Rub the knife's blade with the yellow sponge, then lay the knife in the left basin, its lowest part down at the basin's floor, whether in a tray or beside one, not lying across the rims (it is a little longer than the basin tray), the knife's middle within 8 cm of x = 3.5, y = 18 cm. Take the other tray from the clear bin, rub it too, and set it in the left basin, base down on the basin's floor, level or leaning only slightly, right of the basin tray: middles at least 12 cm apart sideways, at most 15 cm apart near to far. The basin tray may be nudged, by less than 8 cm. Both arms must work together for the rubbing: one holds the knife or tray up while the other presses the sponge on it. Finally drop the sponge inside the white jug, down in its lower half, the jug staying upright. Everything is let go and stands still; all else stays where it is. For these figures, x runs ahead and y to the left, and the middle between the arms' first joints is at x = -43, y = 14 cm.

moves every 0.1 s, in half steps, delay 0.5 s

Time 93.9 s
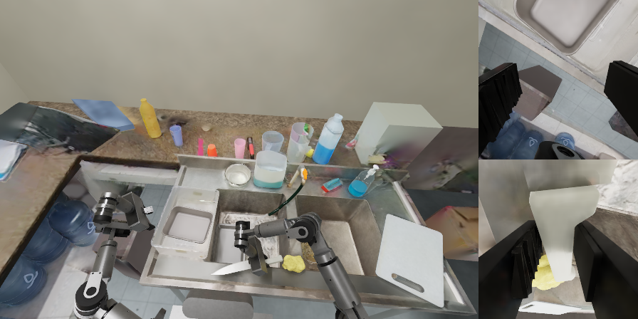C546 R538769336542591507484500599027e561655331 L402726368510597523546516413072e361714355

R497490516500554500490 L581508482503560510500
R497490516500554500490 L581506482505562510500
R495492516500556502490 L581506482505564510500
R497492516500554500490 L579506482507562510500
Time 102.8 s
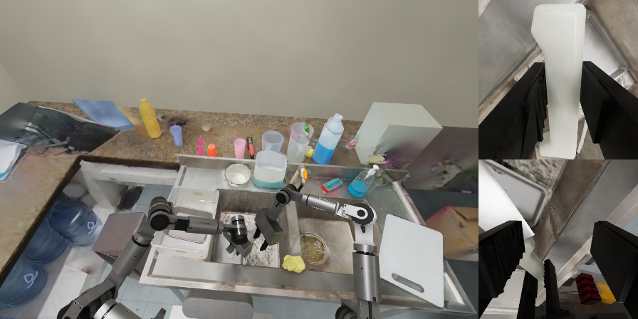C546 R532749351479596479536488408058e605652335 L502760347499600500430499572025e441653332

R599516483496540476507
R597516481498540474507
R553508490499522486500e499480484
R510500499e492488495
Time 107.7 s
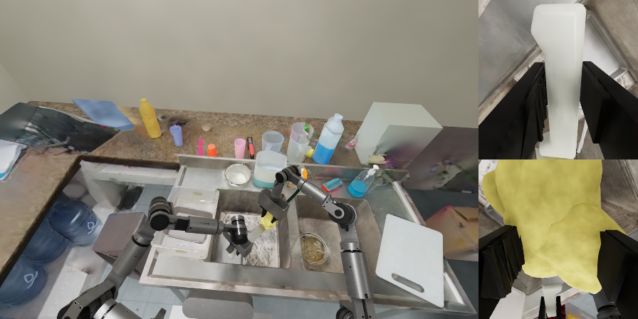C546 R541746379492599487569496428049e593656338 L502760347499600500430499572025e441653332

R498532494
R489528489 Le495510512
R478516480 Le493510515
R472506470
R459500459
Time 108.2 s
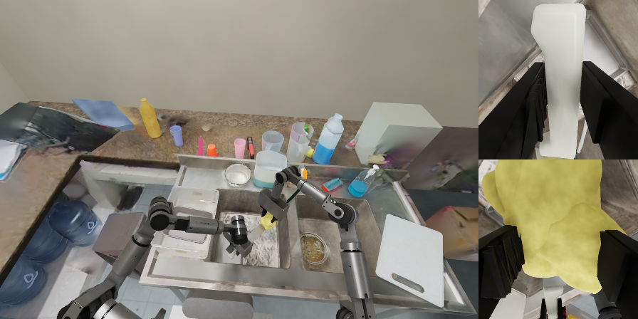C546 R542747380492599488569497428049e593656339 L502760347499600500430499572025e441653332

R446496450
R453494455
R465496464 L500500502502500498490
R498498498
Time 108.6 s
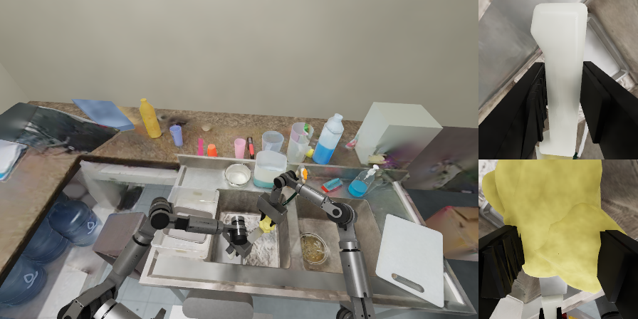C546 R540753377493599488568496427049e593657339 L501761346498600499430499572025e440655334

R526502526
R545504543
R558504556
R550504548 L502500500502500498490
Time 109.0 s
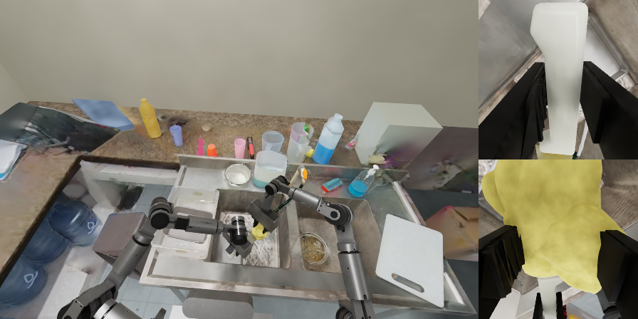C546 R531753368493599488568496427049e589655338 L501761346498600500430499572025e440655334

R539504537
R504502504
R472500474
R455496457 L500500500502500498490
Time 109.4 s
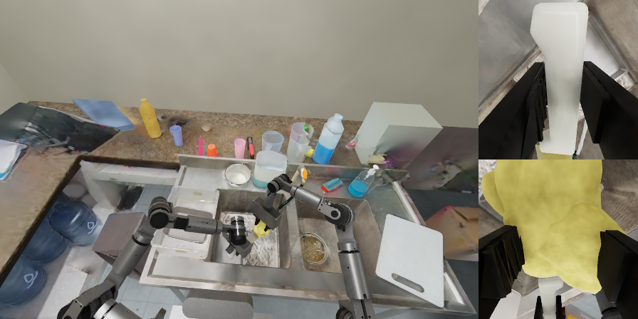C546 R535753373492599488569497428048e591656338 L502761347499600500430499571025e440655334

R442494446
R450494452
R461496463
R496498496
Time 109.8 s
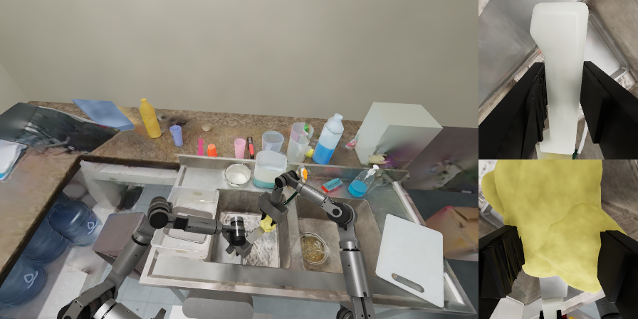C546 R541754378493599488568496427048e593658339 L502761346500600501431499572025e439654334

R526500526 L500500500502500498490
R545504543
R558506556
R550504548
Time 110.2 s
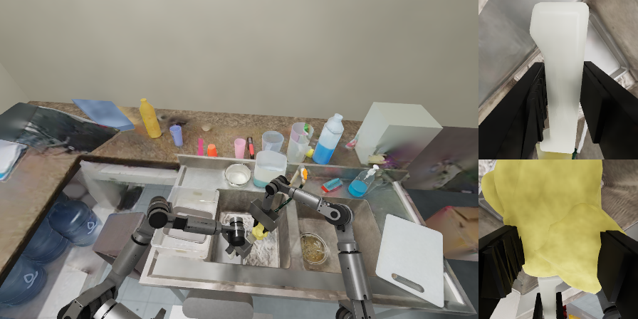C546 R530753368493599488568496427048e589655338 L502761346500600501431499572025e439654334

R539504537 L500500500502500498490
R504500506
R474500474
R457498455
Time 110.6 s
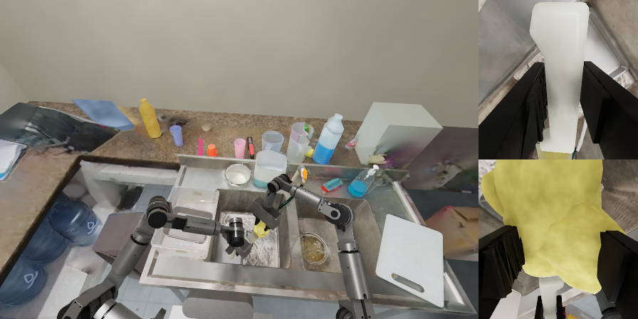C546 R535753373492599488569497428048e591656338 L502761347501600502430499572025e439653334

R442494444 L500500500502500498490
R448496452
R461496463
R496498496
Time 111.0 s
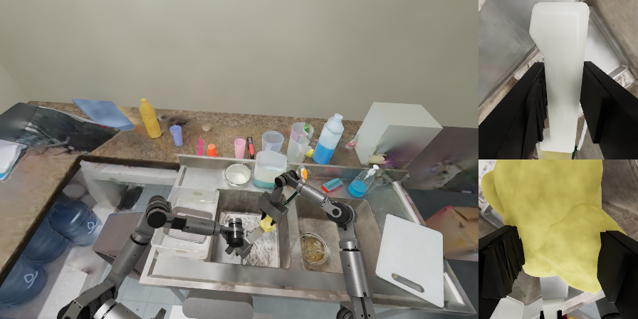C546 R541754378493599488568496427048e593658339 L502761346502600503431499572025e438653333

R526500526 L500500500502500498490
R545504543
R558506556 Le494502506
R552504548
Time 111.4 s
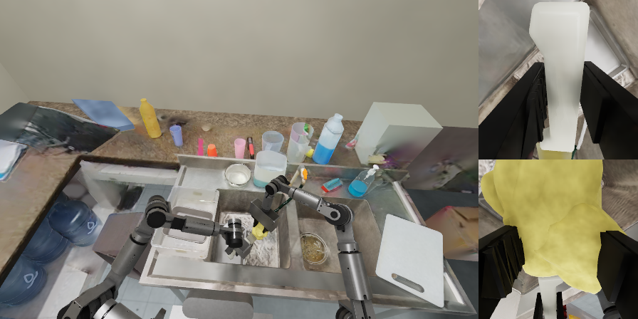C546 R530753368492599488568496427048e589655338 L502761346502600503431499572025e438652333

R539504535 L502502498502500498490
R519502519
R504502504
hold
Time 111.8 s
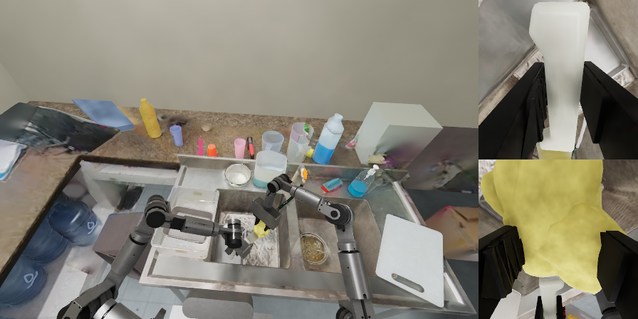C546 R533753371492599488569497428048e590656338 L502761347503600504430499572025e438652333

hold
R502478500 L501528514502476498490
R506458500 L504554528504452498490
R508450499 L500562532504446500490
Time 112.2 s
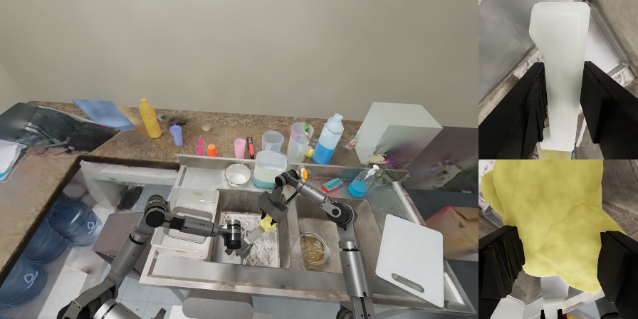C546 R542753380492599488569497427048e594658340 L502761346504600505430499572025e438652333

R510448495500500502490 L500564532504446498490
R513444487500500506490 L500566532504446498490
R517442481501500508490 L500566532504448500490
R520440478501500510490 L498584528502454500490
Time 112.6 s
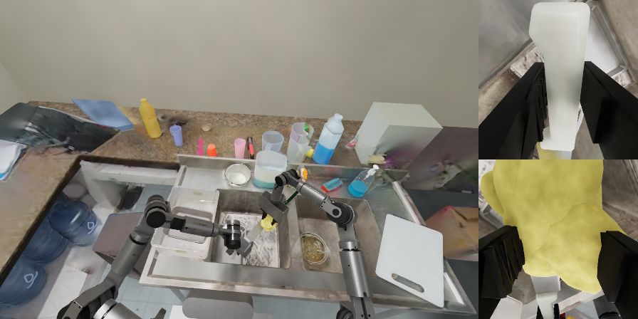C546 R543751379493599487569496428048e594657339 L503763349505600507421500562025e439653333

R522442478501502510490 L500600524502460498490
R524440476501502510490 L495610518502470498490e521584516
R524440476501502510490 L495612512500480498490e512590521
R513466487 L495612508498484496490
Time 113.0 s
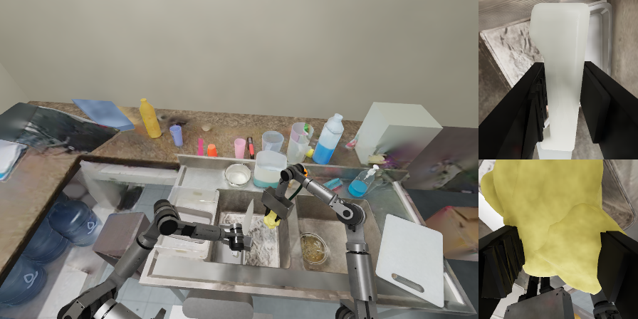C546 R545740377490599487569497428048e599652336 L504777356503599512403500524025e447660331

R502492498 L494612506498486496490
L492610507498488498490
Re506510506 L492606507500488500490
Re506510506 L488600503500492500490
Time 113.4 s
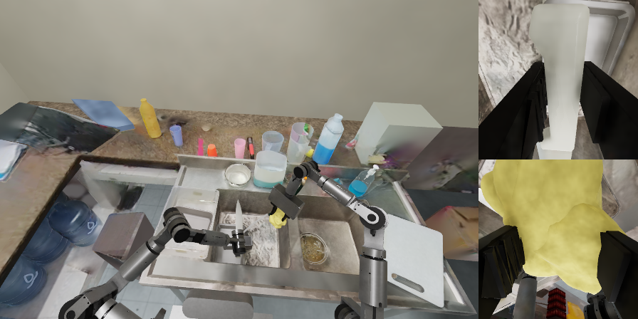C546 R550727372483598487569503427048e608646330 L504798362502599514400502496025e453676331

L482598497e480602499
L484578497e478588498
L488562495
L492546495
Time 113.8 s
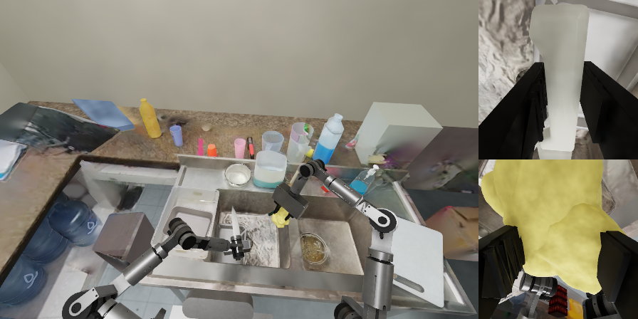C546 R551724371481597488568504427048e612644328 L504821365503599514401505486025e455696333

L494536498
L496522496498498500514
L498508496498498500513
L500502496500500500505
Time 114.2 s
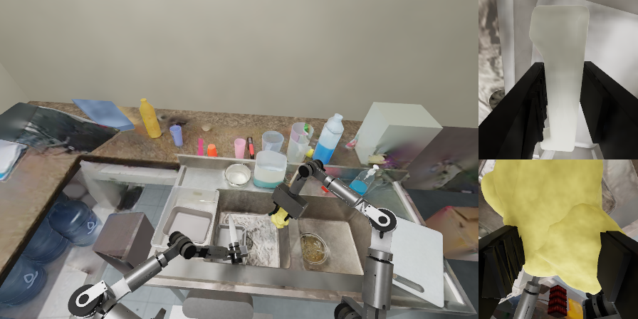C546 R551724370481597488568504427048e612645328 L501839365503599514402505483025e453716331

hold
hold
hold
hold
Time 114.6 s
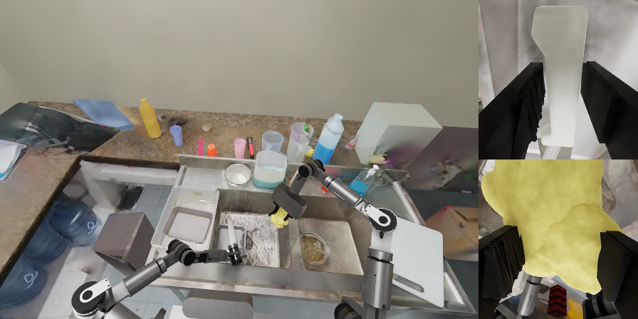C546 R551724370481597488568504427048e612645328 L500845365502599513402505483035e451724328

hold
hold
hold
hold
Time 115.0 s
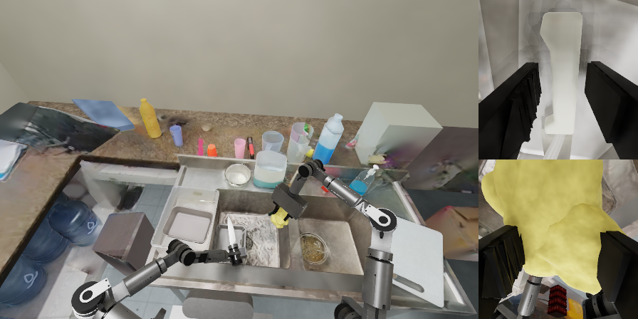C546 R551724370481597488568504427048e612645328 L500845365502599513402504483038e451723328

L506466500
L510432497
L512412497
L512402503500500500500
L508394503498498500500e490406529
L506390502496498500500e482410527
L508388501496498500500
L508388501
L506388502498496500500
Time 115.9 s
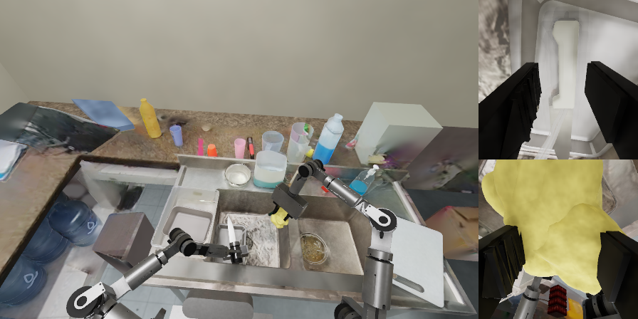C546 R551724370481597488568504427048e612645328 L502831363502599513401504484038e453707333

L506386504496492500500
L503388508496488500500
L497390510498486498500
L491390513496480498500e467442509
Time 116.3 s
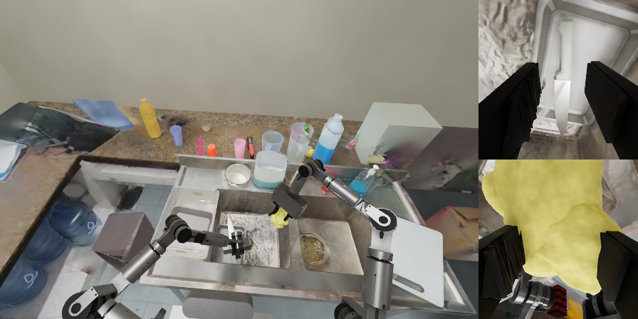C546 R551724370481597488568504427048e612645328 L503808363501599510402503482038e450688337

L489390515496476498500e466450507
L489394515496476498500
L485392517496476498500
L474398526496470496500
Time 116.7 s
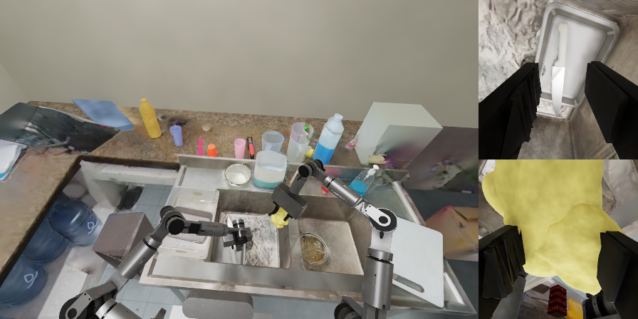C546 R551724370481597488568504427048e612645328 L502784364499600507403501475038e446673338

L462404531496466496500
L445424542496464494500
L427440550494462494500
L416462556494460494500
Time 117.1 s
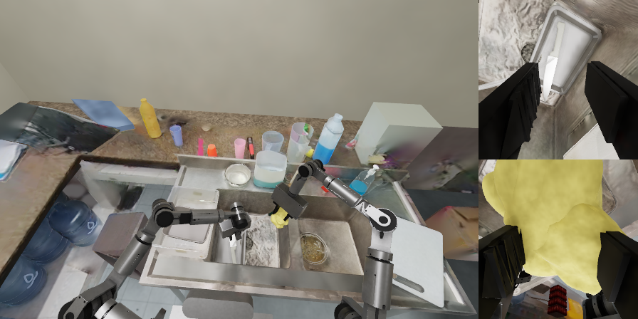C546 R551724370481597488568504427048e612645328 L499761367498600504409500457038e439662339

L412486557496460494500
L408492559497462492500
L408498557495462492500e410500529
L406500555496462494500e414508526
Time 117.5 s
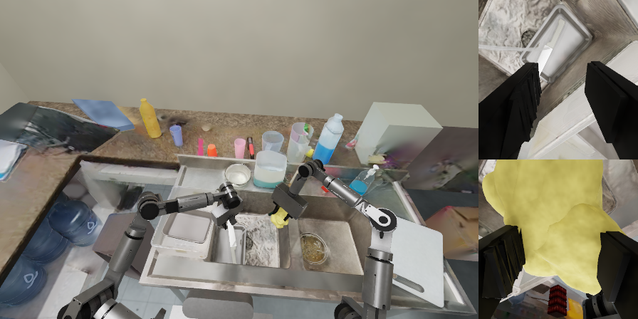C546 R551724370481597488568504427048e612645328 L489742374501600499424500435038e428653341

L408498555496464494500
L406500555496464494500
L408502559496462494500
L448502532498478496500
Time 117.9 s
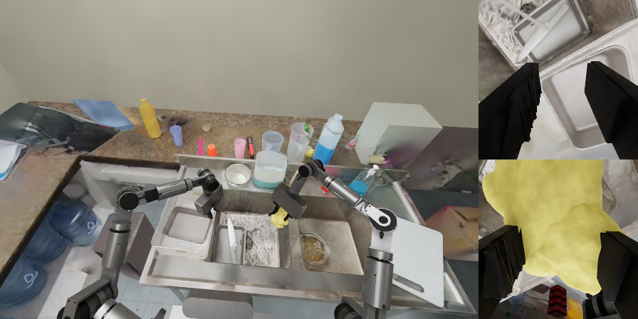C546 R551724370481597488568504427048e612645328 L470739386506600497447501415038e411649346

L488500507
hold
hold
hold
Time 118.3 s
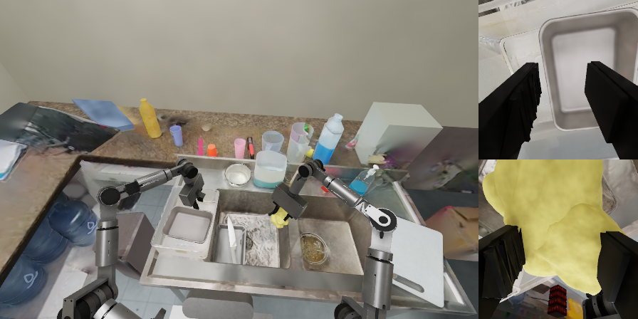C546 R551724370481597488568504427048e612645328 L450738398512599497473500404038e396650350

L477528512
L454556524502500500500
L446566524504498500500
L447566522
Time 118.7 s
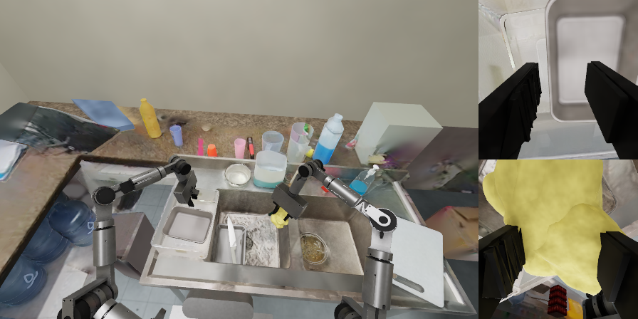C546 R551724370481597488568504427048e612645328 L445739401512599497479499402038e391651350

L457568517502498500500
L471570512
L484566505
L496564502
L498550500
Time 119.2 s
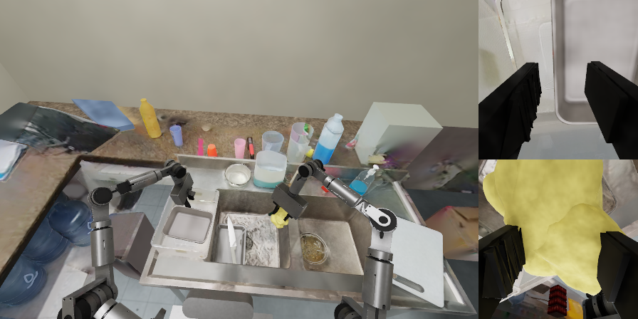C546 R551724370481597488568504427047e612645328 L438749405514599499479502402038e386655353

L498540498
L498520500500500500463
L498504500500500500463
L500500500500500500489
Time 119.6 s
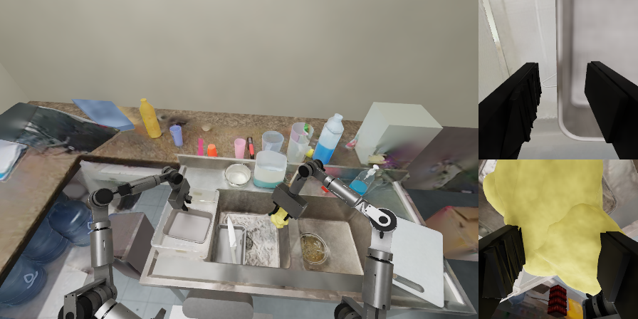C546 R551724370481597488568504427047e612645328 L432764408514599501481503402038e383661355

L502500500500500500493
L500500500500500500493
L500500500500500500493
hold
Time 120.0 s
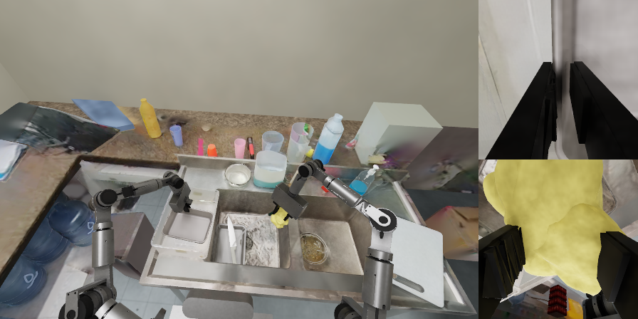C546 R551724370481597488568504427047e612645328 L432771408514599500481503402010e384664357

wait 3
L500476494494500500493
L499452490490500503493
L501430484484500505494
L500416474478502506500
L503406482486500503500
L503402484492500501500
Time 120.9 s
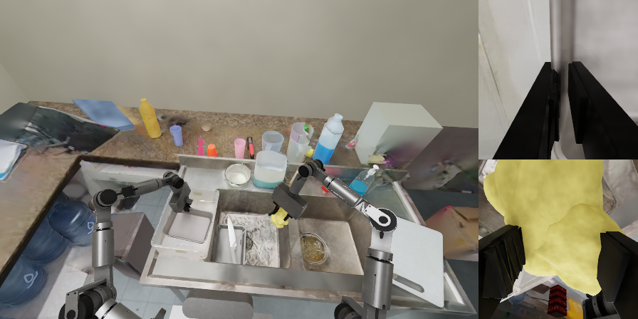C546 R551724370481597488568504427047e612645328 L431770407514599499481502402008e384664357

L503396486
L503394486498500500498
L516418475496482500498
L529444464496464498498
